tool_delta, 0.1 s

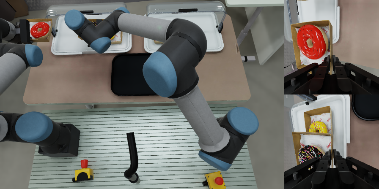R -269 844 720, 2 90 44, -1 44 -90, 7. L -547 750 631, -1 89 46, 2 46 -89, 7. Camera 975, -2 91 42, 100 2 0

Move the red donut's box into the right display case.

R446502533500498496501 L500500500500500500501
